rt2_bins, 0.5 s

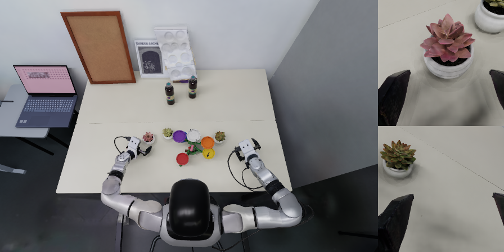R 338 -251 142, 83 12 -54, 37 -85 38, 82. L 365 263 41, 74 -43 -51, -49 -87 2, 81. Camera -9 14 1030, 44 1 -90, 3 -100 1

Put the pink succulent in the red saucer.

0 128 128 128 129 128 129 0 146 116 117 128 128 128 0
